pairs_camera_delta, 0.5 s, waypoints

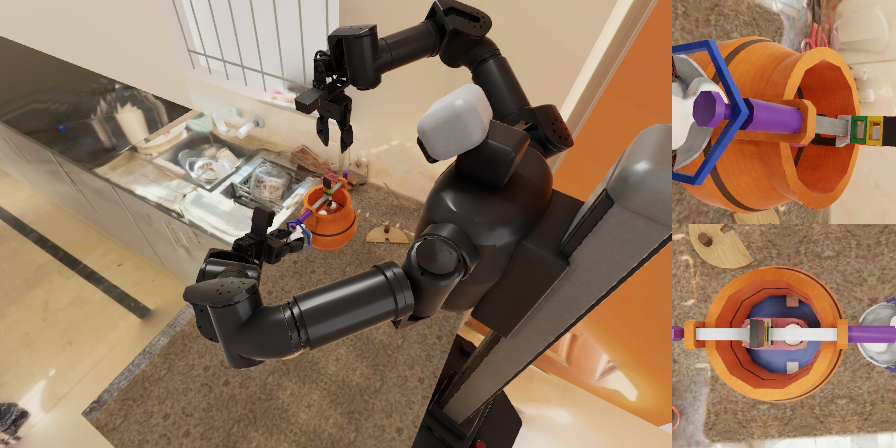R -4 -226 1031, 1 65 76, -80 -45 40, 55. L -124 38 1071, 46 -21 87, 85 38 -36, 41. Camera 987, 0 -66 -75

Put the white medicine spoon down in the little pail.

R: position x=+0 y=+0 z=+0 rotation rx=-0.1 ry=+0.0 rz=+0.0 grip=+1 | L: position x=+2 y=+4 z=+8 rotation rx=-9.2 ry=-3.7 rz=+2.1 grip=-41
